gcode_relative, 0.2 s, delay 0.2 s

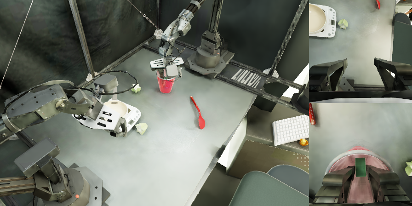R 71 -170 71, 0 1 -100, 63 77 1, 19. L -60 280 241, -15 -48 -86, -96 -13 24, 54. Camera -383 514 751, 42 -55 -72, -79 -61 0

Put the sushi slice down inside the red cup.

T1 G91 G1 X0.0 Y0.0 Z0.0 A0.0 B0.0 C0.0 S34.4
